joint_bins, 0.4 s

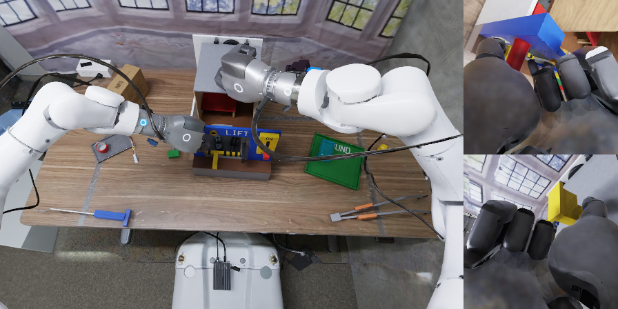R joints 4 -49 -35 -123 -81 55 18, 586 -9 453, 93 1 -37, -6 -98 -18, 44, tips -57 -132 240, -53 -187 239, -21 -141 139, -5 -146 136, 10 -156 126. L joints -4 61 55 -108 87 -62 21, 519 118 233, 61 -6 -79, -9 -100 1, 44, tips -50 136 230, -49 191 229, -19 147 133, 2 149 132, 19 156 121. Camera 150 12 880, 44 -1 -90, 1 -100 2

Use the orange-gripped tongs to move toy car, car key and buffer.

123 117 138 105 164 127 160 125 128 128 128 128 128 128 128 128 128 128 128 128 128 128 128 132 145 117 103 86 130 88 124 128 128 128 128 128 128 128 128 128 128 128 128 128 128 128
